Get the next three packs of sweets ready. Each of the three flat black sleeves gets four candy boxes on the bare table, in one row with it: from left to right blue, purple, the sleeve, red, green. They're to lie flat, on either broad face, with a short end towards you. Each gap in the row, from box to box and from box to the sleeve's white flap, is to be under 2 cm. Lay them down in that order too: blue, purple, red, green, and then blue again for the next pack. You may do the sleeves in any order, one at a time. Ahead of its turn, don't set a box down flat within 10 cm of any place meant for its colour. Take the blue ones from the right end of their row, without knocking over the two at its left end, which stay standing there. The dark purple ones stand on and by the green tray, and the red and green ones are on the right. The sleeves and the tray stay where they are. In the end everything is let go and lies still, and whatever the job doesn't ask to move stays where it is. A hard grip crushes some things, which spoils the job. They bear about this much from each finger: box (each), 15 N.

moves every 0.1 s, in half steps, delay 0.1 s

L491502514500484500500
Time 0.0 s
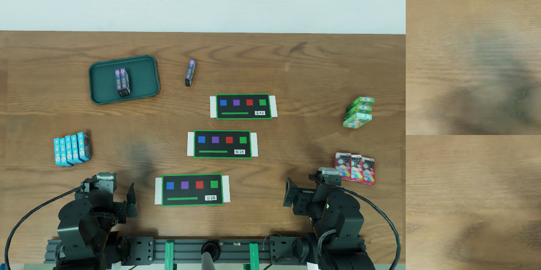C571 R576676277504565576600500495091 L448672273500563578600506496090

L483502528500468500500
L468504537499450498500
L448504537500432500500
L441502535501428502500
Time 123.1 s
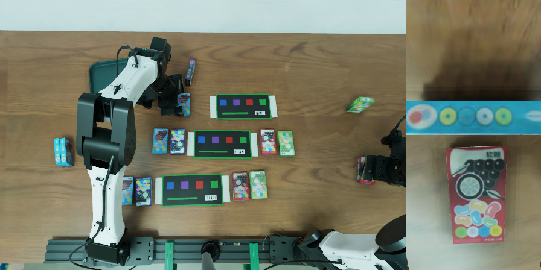C571 R631685283508599510597494478079 L488697343536593500496502600082

R511482504509498496500 L498498504
R511482504508500494500 L499498506
R511482504508500494500 L499498506
R508484504508500494500 L499498506
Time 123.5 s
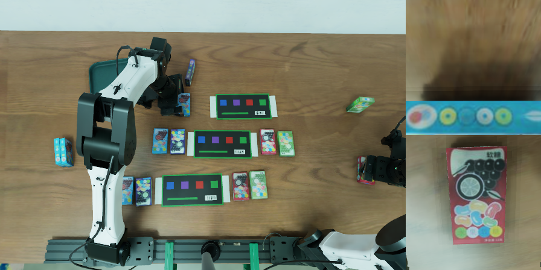C571 R631684283508599511597494478079 L488697343536593500497502600082

R507486502506500495500 L500498503
R504490502
R501496502
hold
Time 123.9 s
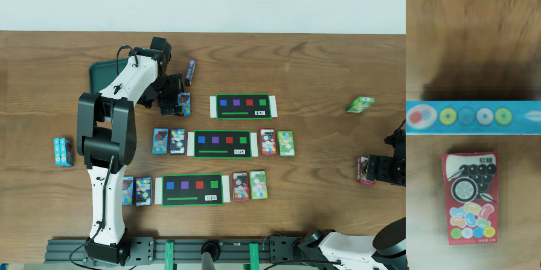C571 R632683284510599514597493478079 L488697344536593500497502600082

hold
L501504502
L503510500
L503510500500500500508
L502510499500500500508
L502510499500500500505
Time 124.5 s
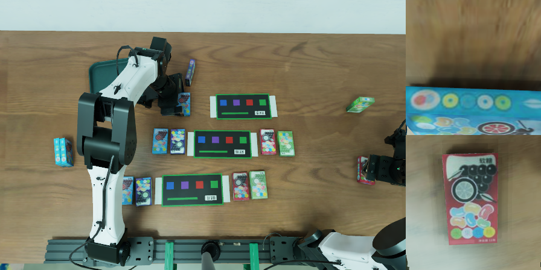C571 R632683284510599514597493478079 L488698344536593500497501600087

L500508497
L502508496
L501508494
L502496496
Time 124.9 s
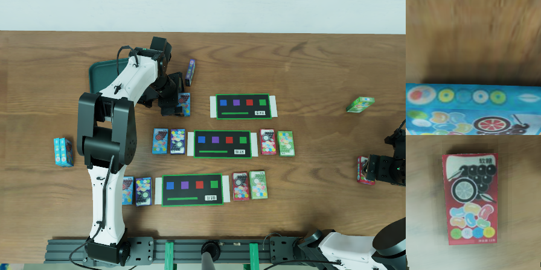C571 R632682284510599514597493478079 L488698344536593501497500600089

L503484500
L504466502
L505446506
L504434512505508504500
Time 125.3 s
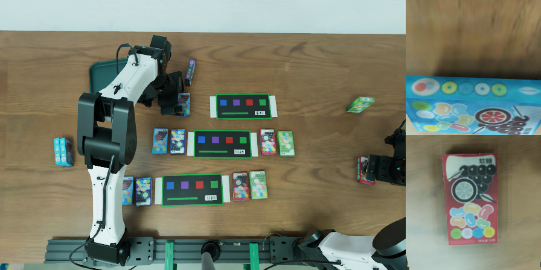C571 R632682284510599514597493478079 L488695344536593500497502600089

L506428515511516504500
L505440524520528510495
L502458523522538516495
L500472523523546520495
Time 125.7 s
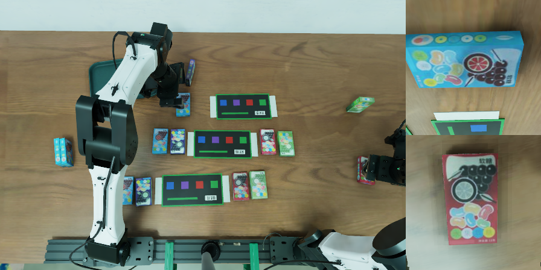C571 R632682284510599514597493478079 L489686346534594501504497600086

L498482524523548520495
L494490522524550522495
L493488520524550522495
L492486519522550523495
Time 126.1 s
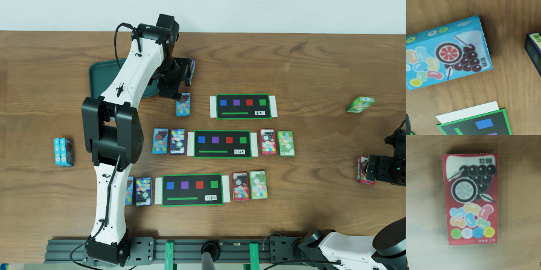C571 R632682284510599514597493478079 L490683350528596505528487595079

L493486520524550522495
L494488522525550524495
L493488520524550525495
L495484524525552524495
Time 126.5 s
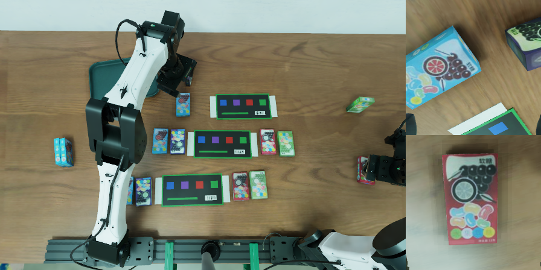C571 R632682284510599514597493478079 L490682352521597508551482584072

L496482528525552524495
L494482529527552522495
L494482529527550522495
L495482526525550524495
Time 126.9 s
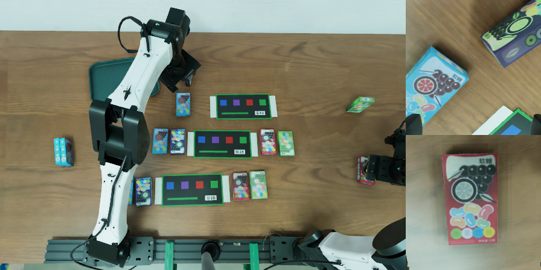C571 R632682284510599514597493478079 L491680355516598515572478566064

L494480522525550524495
L494478522526552525495
L493478518524550525495
L494470515525550524495
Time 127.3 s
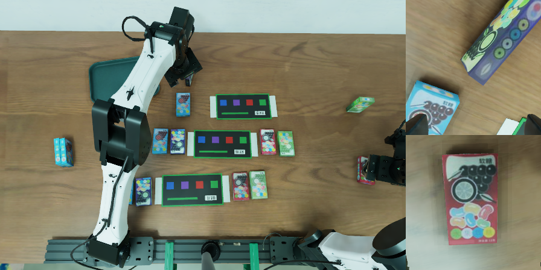C571 R632682284510599514597493478079 L491681360512597523587478544057

L493462518528550524495
L494458515528550524495
L495448516530552523495
L495448516531552522500
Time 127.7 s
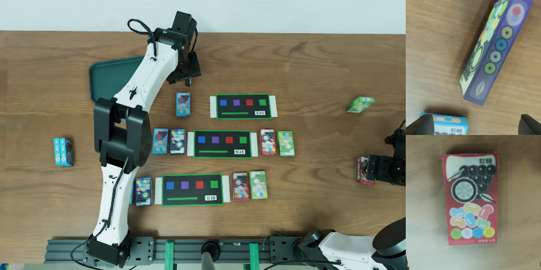C571 R632682284510599514597493478079 L492684363510595530597483519050

L494452512530550523500
L494456505522536519500
L494462502520534517500
L498462507524534515500
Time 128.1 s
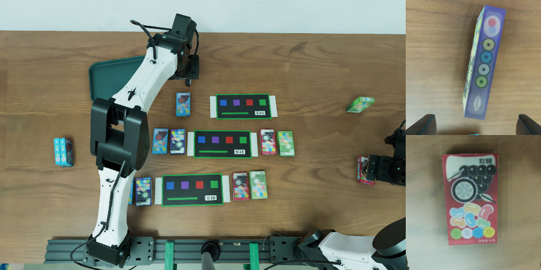C571 R632682284510599514597493478079 L492684365511592537599490496048

L496462505521532514500
L496456501516522511500
L496452501513512508500
L495448504514506505500
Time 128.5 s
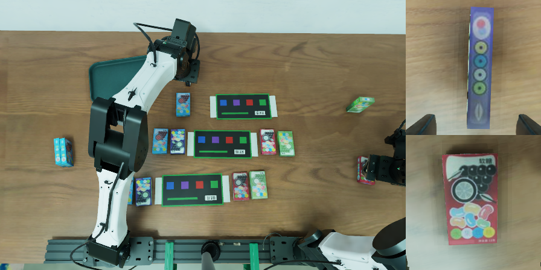C571 R632682284510599514597493478079 L492686365512591539598495482048

L495446504514504502500
L497446502511502502500
L496446501511500502500
L497452502510500500500
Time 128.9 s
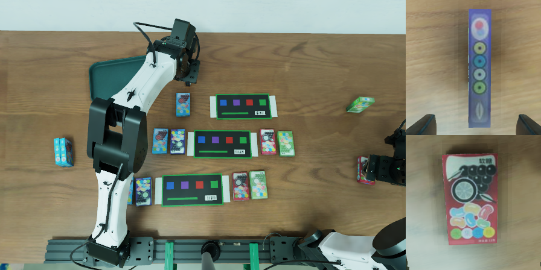C571 R632682284510599514597493478079 L491684365512590541598497479048

L497470500
L499494498
L499510498
L499512498
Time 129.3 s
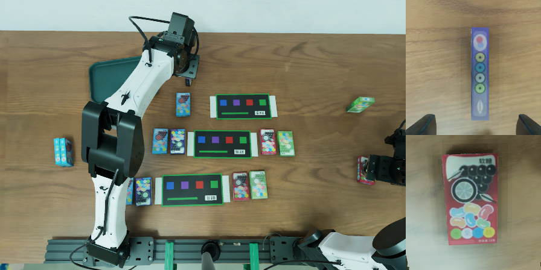C571 R632682284510598514597493478079 L491678366512588545598497479048

L500508500
L500508500
L500508500
L500508500
L500508500
L500508500
L500508500
L506528511
L510548523502500499500
L507548520
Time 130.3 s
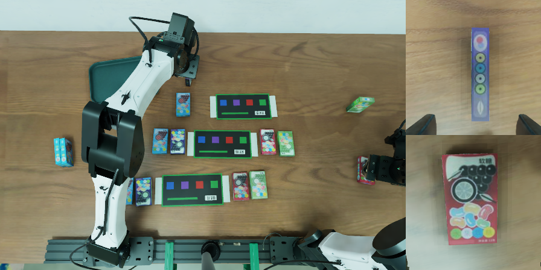C571 R632682284510599514597493478079 L491679367512588546598497479048

L508558517498500501500
L508552517500502500500
L509554518
L506546508
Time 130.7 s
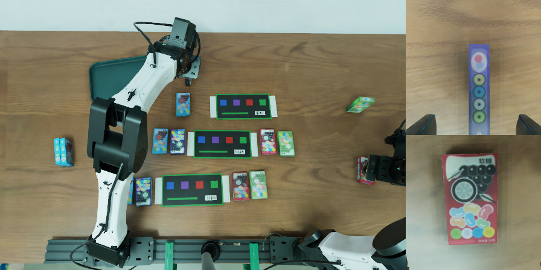C571 R632682284510598514597493478079 L493685371513586549598497479048

L506540508497500500495
L508530514502500499495
L508528514503502498495
L507534510500502500495
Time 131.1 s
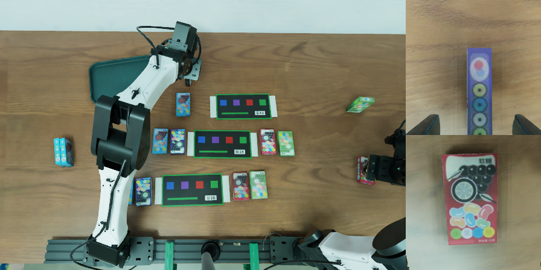C571 R632682284510598514597493478079 L493689372513586549598497479043

L506538505497502500495
L505542504497500500495
L505540506497500500495
L504532502497500500495
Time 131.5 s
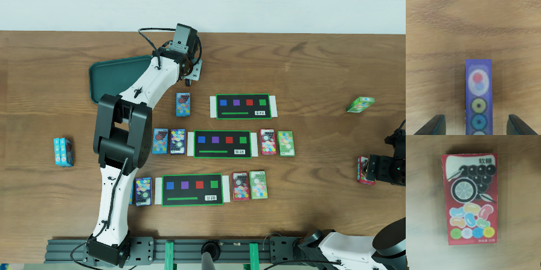C571 R632682284510598514597493478079 L494691374514585551598497478036

L503528500497500500495
L503522500497500500495
L503522498496500501495
L502522496
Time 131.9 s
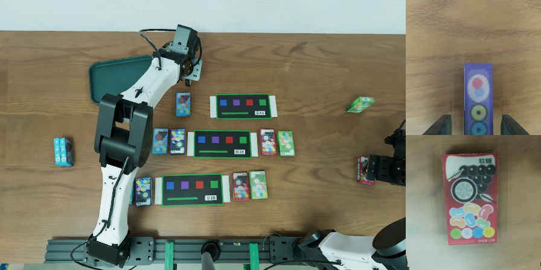C571 R632682284510598514597493478079 L494692374514585551598497478029

L502522496
L503518498
L502510499
hold
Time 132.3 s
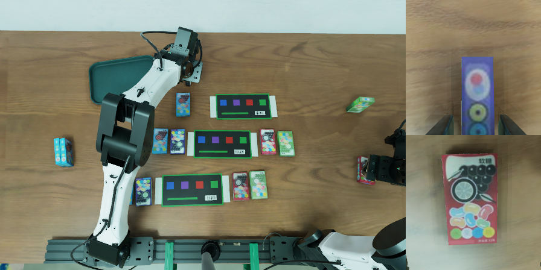C571 R632682284510598514597493478079 L494695374514586549598497478027

L500494503
L501494504
L501494504
L501492504
L501494504
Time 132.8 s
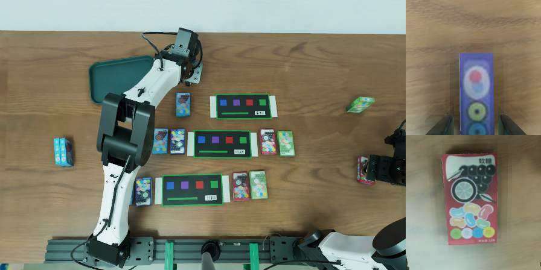C571 R632682284510598514597493478079 L494695374514586549598497478027

L501496502
L501496502
hold
L501498502502500499495
L500498500502500499495
L500500500500500500495
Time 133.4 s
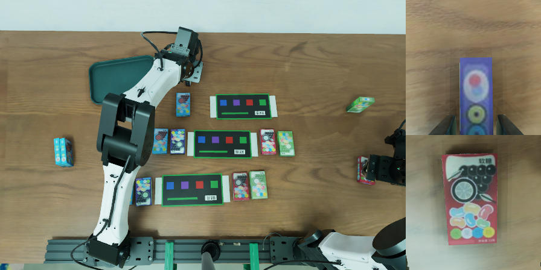C571 R632682284510598514597493478079 L494695374514586549598497478024

L500500500500500500495
L500500500500500500495
L500500500500500500495
L500498500500500500495
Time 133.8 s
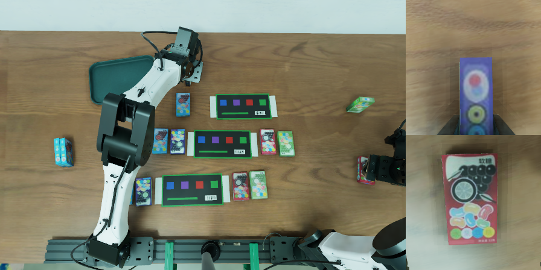C571 R632682284510598514597493478079 L494695374514586549598497478017

hold
hold
hold
L500500500500500500508
hold
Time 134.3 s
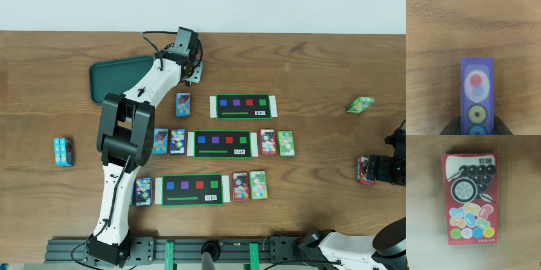C571 R632682284510598514597493478079 L494695374514586549598497478016

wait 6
R503522508499498506500
R504544515499498508500
R503560518500496513500 L500478500
R498562517499496516500 L500462500
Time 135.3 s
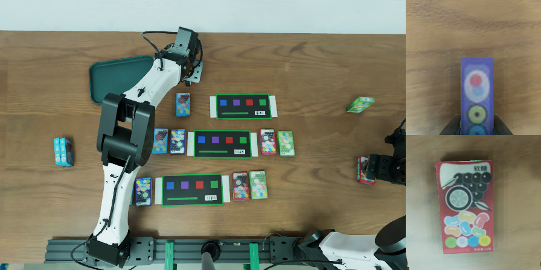C571 R634685285511598514597493478079 L494695374514586549598497478016

R494554515499496516500 L501448502
R493540510500496513500 L502448506
R493534510500496510495 L504448502507498492500
R497532512502496509495 L504448495506498488500
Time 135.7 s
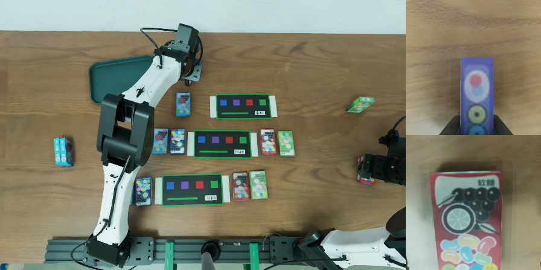C571 R634692287506599514598497479078 L494693373513587547598497478016

R496532511502498509495 L504446489506498485500
R494532509500498510495 L505442486505498484500
R494530509502496509495 L505442486505496484500
R494530509502496509495 L505446486505496484500
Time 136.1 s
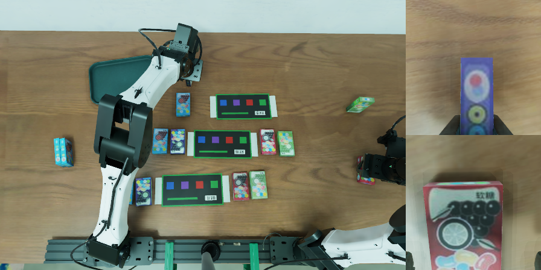C571 R634695288505599514598498479071 L495691372516587547598493480016

R493530510502496509495 L504450485504496485500
R492526506500496510495 L502454489503498488500
R491522504499496508495 L500458493506498491500
R492516503500498507495 L498462494505500494500
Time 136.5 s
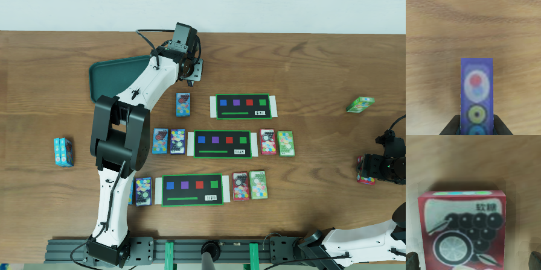C571 R634697289504599515598499479064 L496688370519586547598488481016

R494514505502498506495 L496464495506500495500
R494514505502498506500 L498464497506500495500
R492514503500496507500 L498462497506500495500
R493512500499498506500 L497464500506500495500
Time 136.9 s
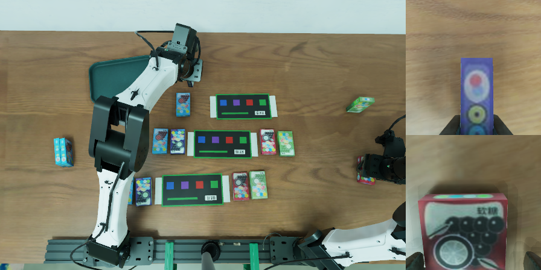C571 R634698289503599515598500479059 L496688369520586547597487481016

R496506501 L497476502
L496494501
L494510499
L494512499
